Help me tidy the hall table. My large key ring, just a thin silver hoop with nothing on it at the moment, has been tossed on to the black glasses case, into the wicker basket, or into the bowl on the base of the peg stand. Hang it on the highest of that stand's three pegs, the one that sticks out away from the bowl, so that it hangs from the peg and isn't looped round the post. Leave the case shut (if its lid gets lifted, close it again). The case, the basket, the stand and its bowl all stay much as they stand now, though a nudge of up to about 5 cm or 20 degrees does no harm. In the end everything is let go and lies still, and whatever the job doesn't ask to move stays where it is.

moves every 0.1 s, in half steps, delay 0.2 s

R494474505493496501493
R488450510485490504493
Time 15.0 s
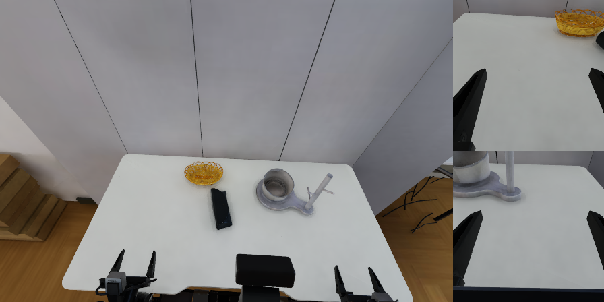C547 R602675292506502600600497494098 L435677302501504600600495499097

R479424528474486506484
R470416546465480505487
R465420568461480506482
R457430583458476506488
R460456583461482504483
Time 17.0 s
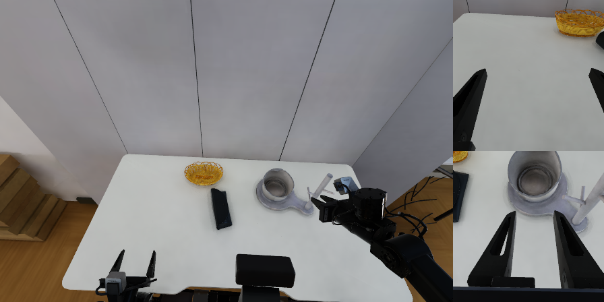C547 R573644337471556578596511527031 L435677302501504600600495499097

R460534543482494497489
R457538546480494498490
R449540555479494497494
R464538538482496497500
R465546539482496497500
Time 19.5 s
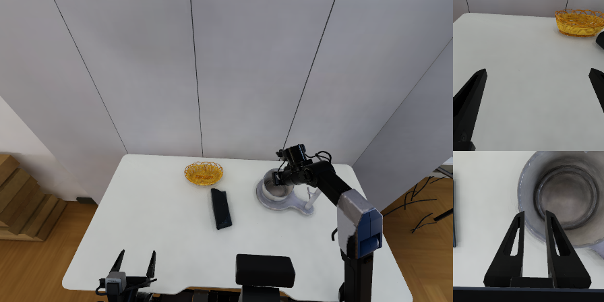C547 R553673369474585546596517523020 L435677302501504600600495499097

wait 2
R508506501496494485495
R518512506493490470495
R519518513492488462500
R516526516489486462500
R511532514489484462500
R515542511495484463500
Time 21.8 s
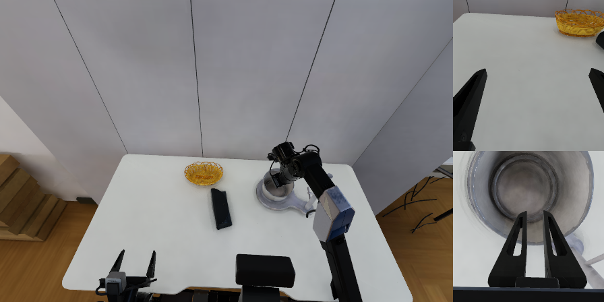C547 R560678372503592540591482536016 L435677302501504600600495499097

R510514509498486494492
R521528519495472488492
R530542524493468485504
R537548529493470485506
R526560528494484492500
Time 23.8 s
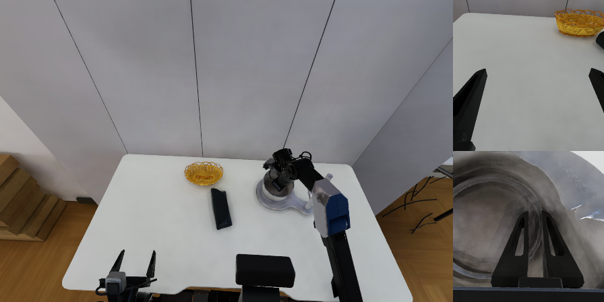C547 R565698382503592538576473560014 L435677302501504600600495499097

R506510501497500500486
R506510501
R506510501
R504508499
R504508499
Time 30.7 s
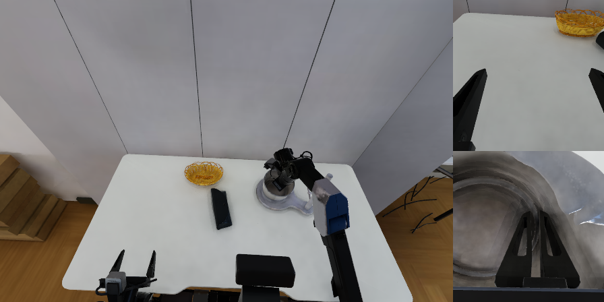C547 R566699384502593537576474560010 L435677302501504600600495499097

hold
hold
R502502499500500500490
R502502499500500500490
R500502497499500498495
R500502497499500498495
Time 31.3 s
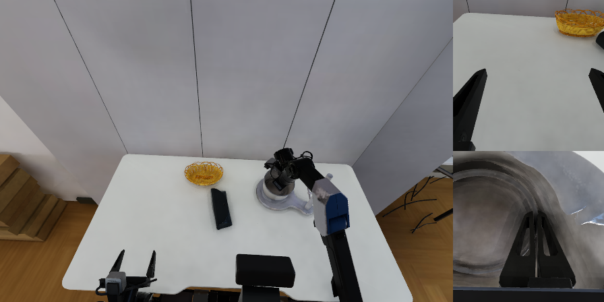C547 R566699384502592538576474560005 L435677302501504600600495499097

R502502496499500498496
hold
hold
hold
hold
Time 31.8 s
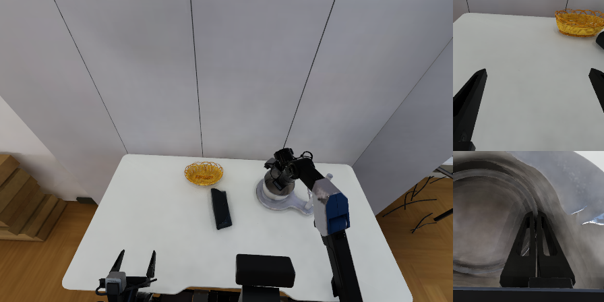C547 R566699384502592538576474560005 L435677302501504600600495499097

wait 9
R497478497504500502496
R495452497510500502496
R492426496517500504496
R486400499524498506496
R473386483530502511496
R462386467536504515496
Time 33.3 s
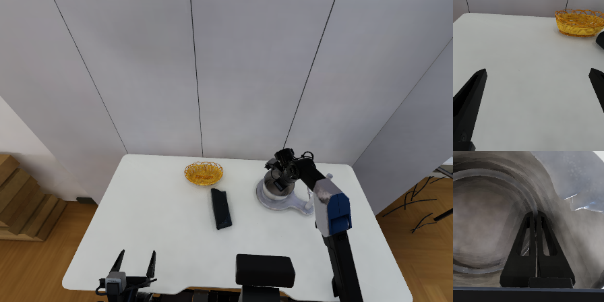C547 R568696383503592540576472559005 L435677302501504600600495499097

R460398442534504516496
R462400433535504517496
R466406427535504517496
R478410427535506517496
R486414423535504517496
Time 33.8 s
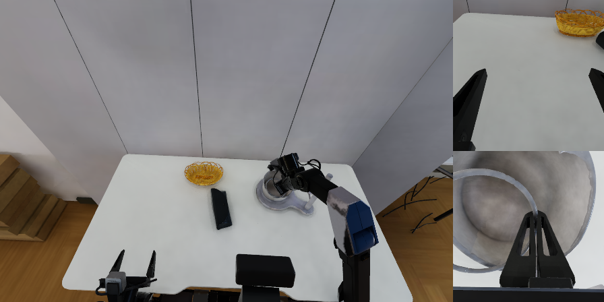C547 R564684372501582557583468545005 L435677302501504600600495499097

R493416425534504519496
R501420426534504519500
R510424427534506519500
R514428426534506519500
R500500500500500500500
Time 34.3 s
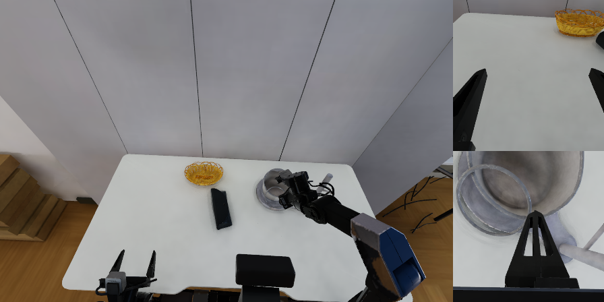C547 R566676356500570571590468531000 L435677302501504600600495499097

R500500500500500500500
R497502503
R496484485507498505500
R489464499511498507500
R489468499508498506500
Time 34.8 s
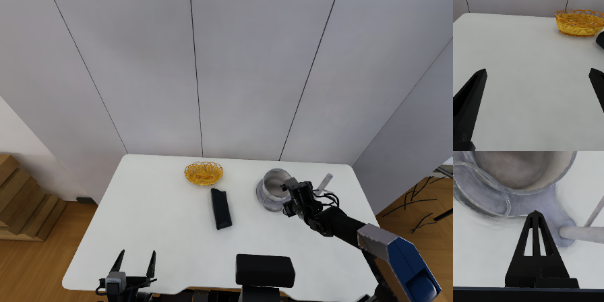C547 R569679353503570572590467528000 L435677302501504600600495499097

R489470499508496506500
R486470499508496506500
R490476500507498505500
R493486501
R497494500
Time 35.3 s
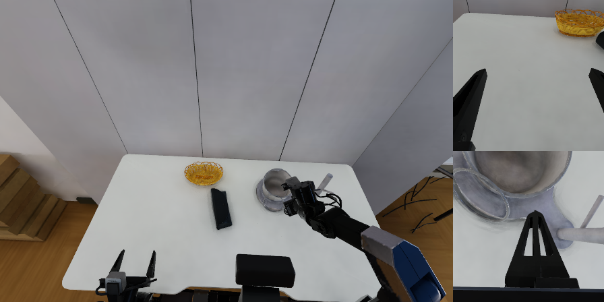C547 R568676353501568573591468528000 L435677302501504600600495499097

R497496500
hold
hold
hold
hold
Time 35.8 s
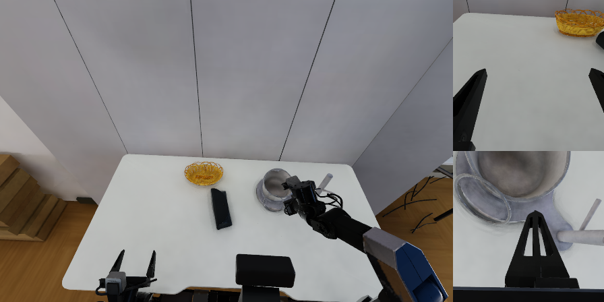C547 R568675353501567574591469528000 L435677302501504600600495499097

R485502492504508505514
R470504486509516508507
R461506481510516509507
R459510479509516508500
R461512481509516508508
R459516482509516508506
R460520484508516506508
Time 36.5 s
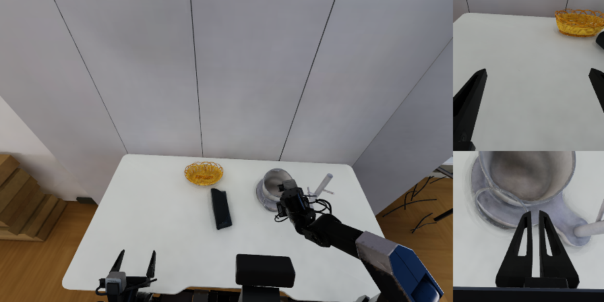C547 R561674350506560580597476510010 L435677302501504600600495499097

R459522488508516506506
R457524492508516506500
R458526496508514506500
R459530498507514505500
R462532501505514503500
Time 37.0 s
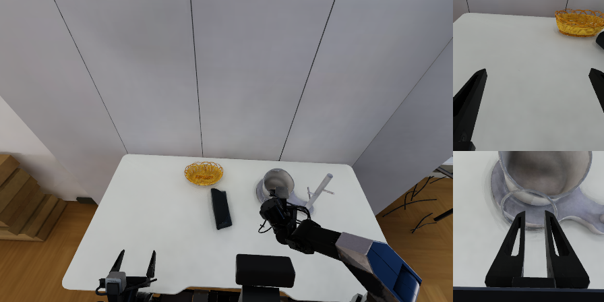C547 R551676347515552584599487491019 L435677302501504600600495499097

R464532504504512502500
R471530503504510502500
R477526504503508500500
R486518502
R488514502500504500500
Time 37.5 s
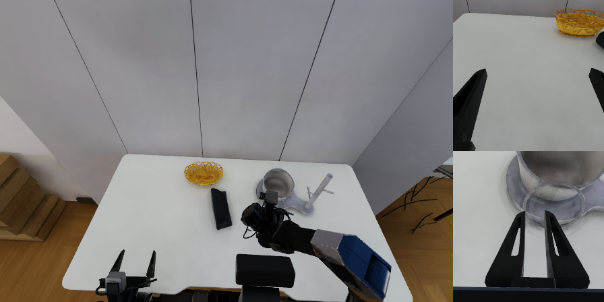C547 R543681348521548585598494479019 L435677302501504600600495499097

R491512502501506502500
R488514502503506500500
R488516502502506499500
R487516503502506499500
R491512502
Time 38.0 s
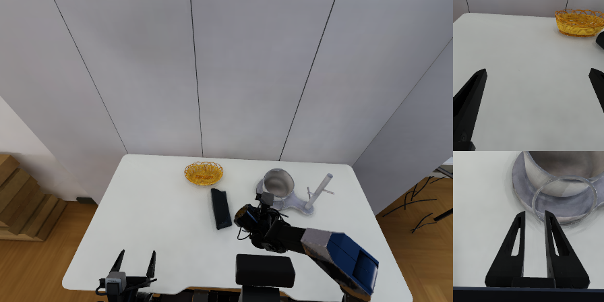C547 R541683348524547585597497475019 L435677302501504600600495499097

R496510501
R500506500
R502504499
hold
R503504500
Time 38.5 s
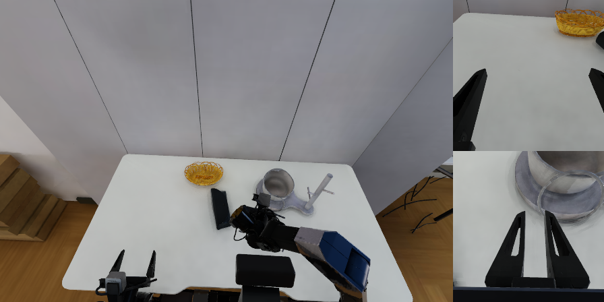C547 R539684348525547585596497473019 L435677302501504600600495499097

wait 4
R505512509500502503500
R510524515499504506500
R514534520498504504500
R515536521497504503500
R515534521498504504500
R515534521
R515532521497502503500
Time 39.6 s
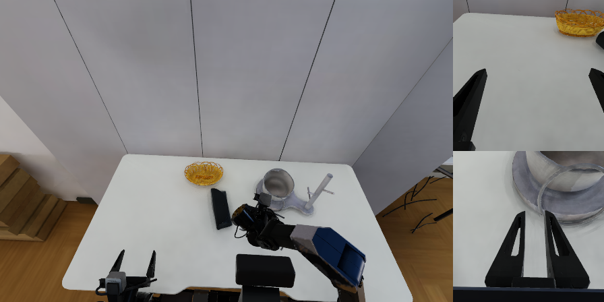C547 R541690352525548584596501471019 L435677302501504600600495499097

R514530523
R514524523
R512520521
R507514512
R507512512
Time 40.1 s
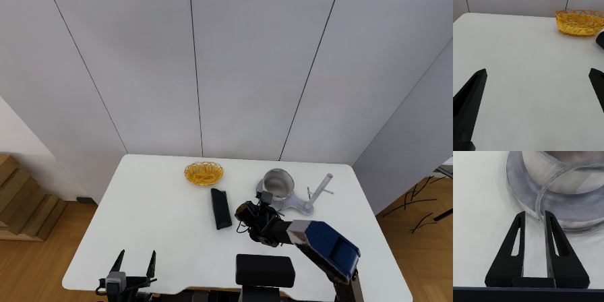C547 R543696357525549584595502470019 L435677302501504600600495499097

R506510513
R507510515
R507510515
R506510516
R506510516
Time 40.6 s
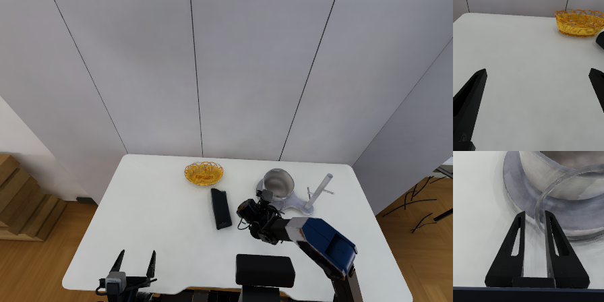C547 R544698360525549583595501470019 L435677302501504600600495499097

R505508512
R502504506
hold
R500498503500502503481
R500500503500502503481
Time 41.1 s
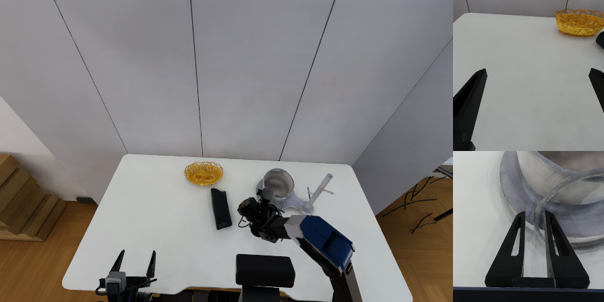C547 R545699362526549583595501470019 L435677302501504600600495499097

R500498503501500502492
R501500502500500500495
R501500502500500500495
R503500500500500500495
hold
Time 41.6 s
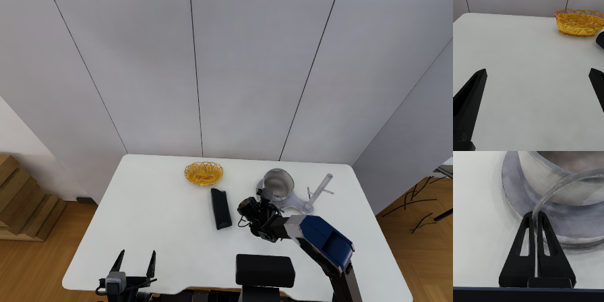C547 R545699362525549583595502470006 L435677302501504600600495499097

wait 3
R499486493
R496474485
R492462481
R488454479
R487450475504496502495
R487448469506494501495
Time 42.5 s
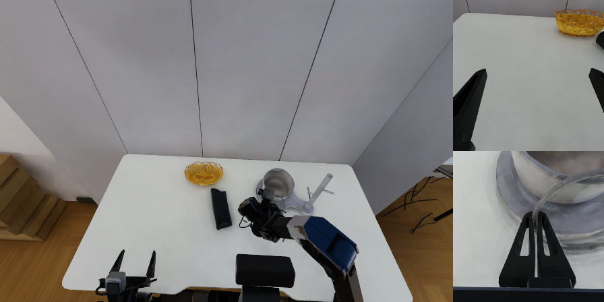C547 R546696359527550582595500469006 L435677302501504600600495499097

R491440458507492499495
R492434447506490498495
R498430442507488496495
R502426443509486498495
R518428443509484498495
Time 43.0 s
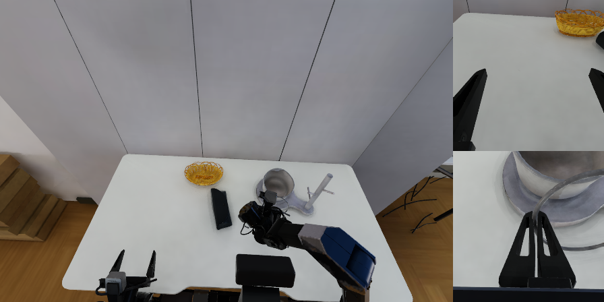C547 R545686351524548585596499474006 L435677302501504600600495499097

R528428446509484498495
R543428449510484497495
R551428452512484498495
R560436456511484501495
R562440462511484501495
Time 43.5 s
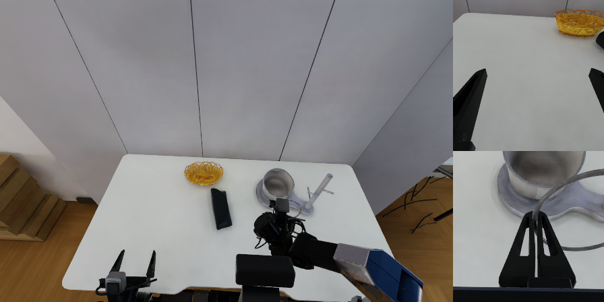C547 R553672338515543589599491488006 L435677302501504600600495499097

R549454475510492502495
R552458478510492502495
R559462477509488498495
R556468480508492501495
R561466486510492502495
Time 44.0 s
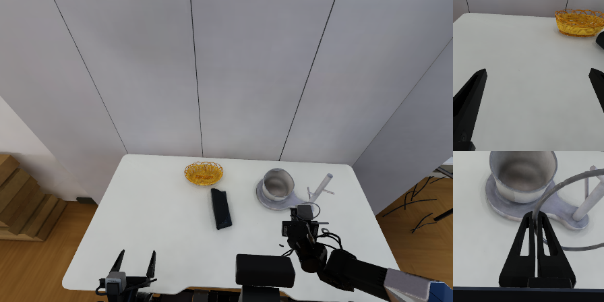C547 R563664332506539592599487499006 L435677302501504600600495499097

R568472488510488500495
R559478490508496501495
R556480495510498502495
R548490499507494499495
R554496499506498498495
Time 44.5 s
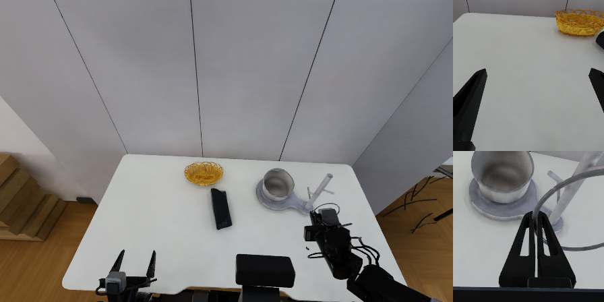C547 R576660330496534594598485510006 L435677302501504600600495499097

R541492500506500501495
R534492500506500501495
R527494501
R524496501504500499495
R521496501
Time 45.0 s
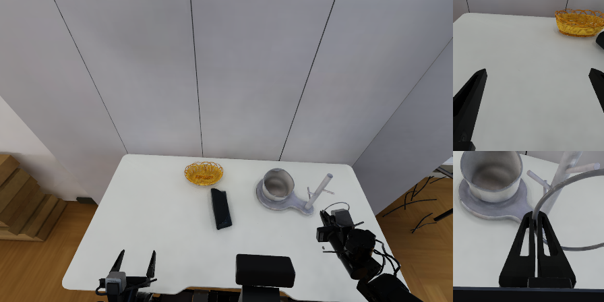C547 R585660330493532594598483513006 L435677302501504600600495499097

R520498499502498499495
R518496500
R520496502503500500495
R513498500
R507498499
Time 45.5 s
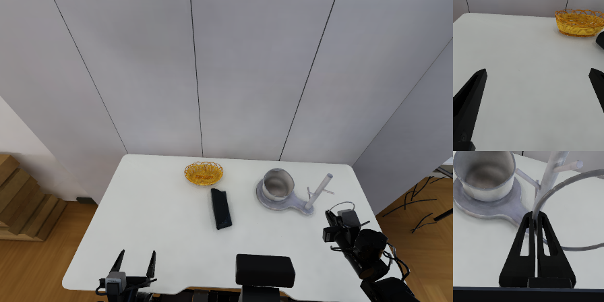C547 R589660330491531595597482516006 L435677302501504600600495499097

R502496499
R500496500
R500496500
R500496500
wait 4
R495502512
R492506525
R488514533
R488520536
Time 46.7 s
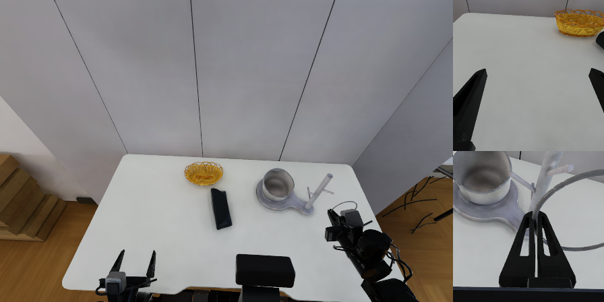C547 R590659331491529595597482514006 L435677302501504600600495499097

R485522536
R488522536
R487522534
R487522534
R487524534
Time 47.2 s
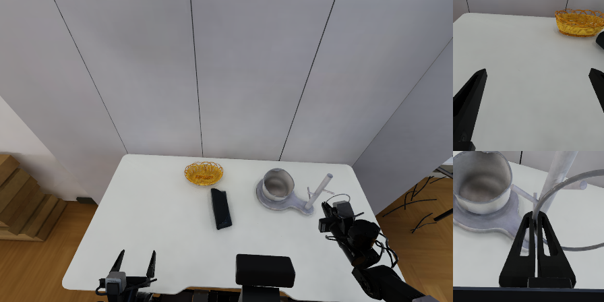C547 R588661339492529595597481514006 L435677302501504600600495499097

R488526533
R490532526
R491534520
R493532514
R495524507
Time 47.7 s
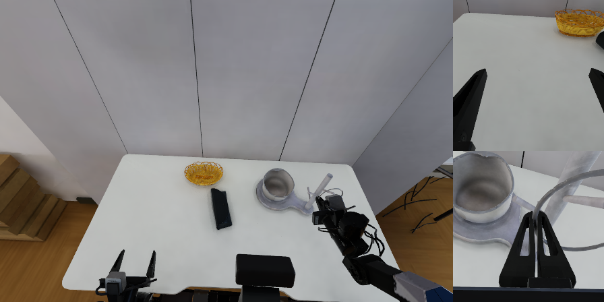C547 R586664346491528596597481514006 L435677302501504600600495499097

R497520505
R495518507
R495522507
R495524507
R497522505
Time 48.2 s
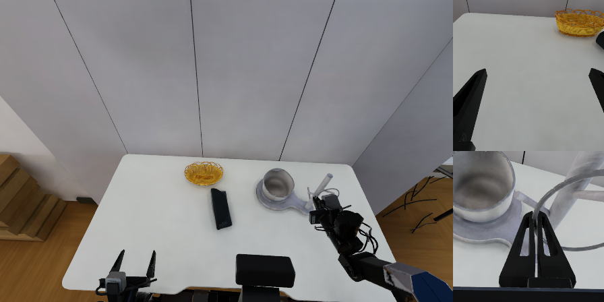C547 R585668348491529595597481514006 L435677302501504600600495499097

R497516503
R498510501
R497506500
R497504500
R497504500
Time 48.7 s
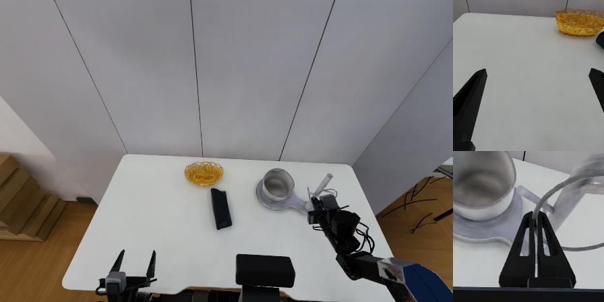C547 R585670349492529595597481514006 L435677302501504600600495499097

hold
hold
hold
R500500500500500500521
R500500500502500499521
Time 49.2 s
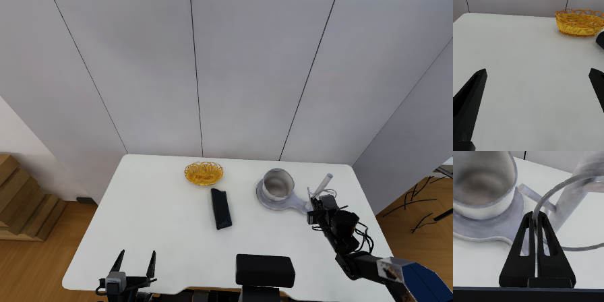C547 R585671349491530595597482515006 L435677302501504600600495499097

R500500500500500500516
hold
hold
hold
hold
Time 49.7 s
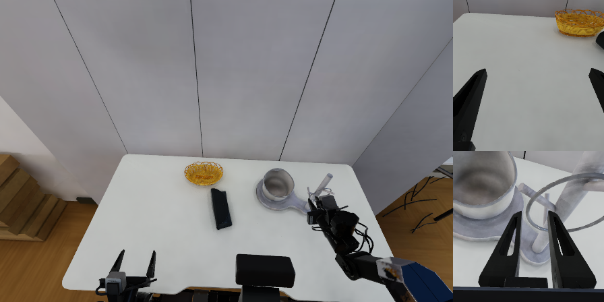C547 R585671349492530595597482514025 L435677302501504600600495499097

R503488479
R507480458
R508466447504500499514
R508462444506500501514
R506466451504500502528
R505468456506500501521
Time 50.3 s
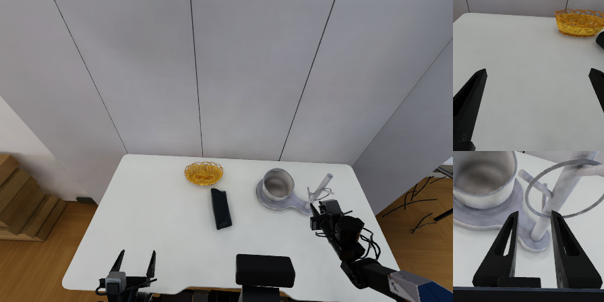C547 R586669341492532594597481515038 L435677302501504600600495499097

R503472463506500501531
R503476469504498502521
R502480475504498502512
R501482486
R501486489504500502520
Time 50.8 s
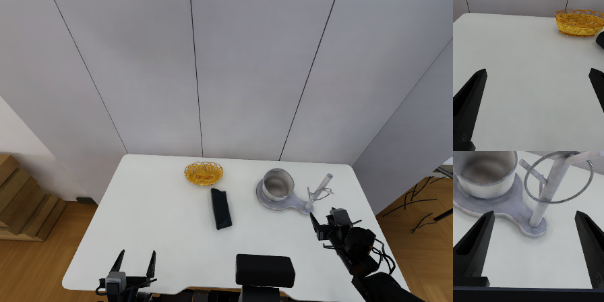C547 R587665333492532595597481515076 L435677302501504600600495499097

R503488487501500502520
R503488485501500502512
R501486486
R501486486
R501490492
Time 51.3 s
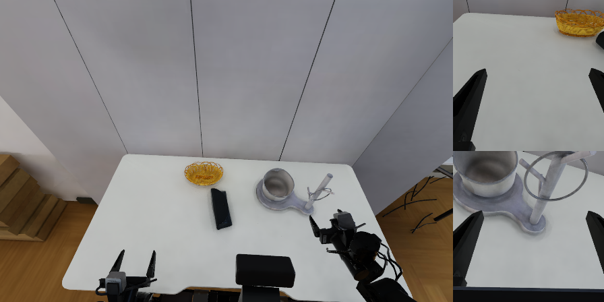C547 R587663330492531595597481515096 L435677302501504600600495499097

R502492496
R500496497
R500496500
hold
hold
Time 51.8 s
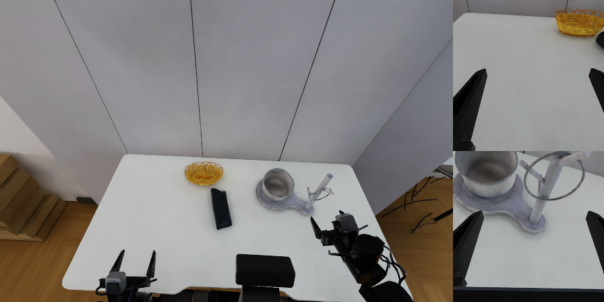C547 R588662328491530595597481515096 L435677302501504600600495499097

hold
hold
hold
hold
hold
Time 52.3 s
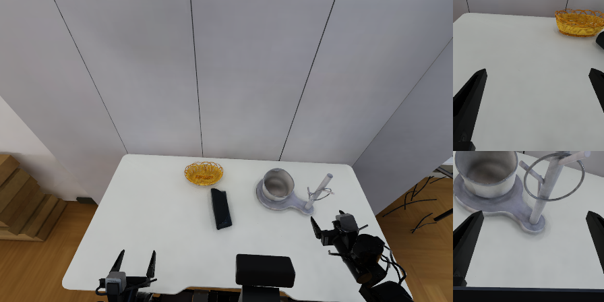C547 R588662329491530595597481515096 L435677302501504600600495499097

hold
hold
hold
hold
hold
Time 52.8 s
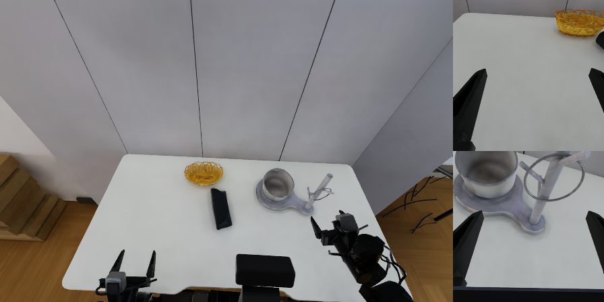C547 R588662329491530595597481515096 L435677302501504600600495499097

done
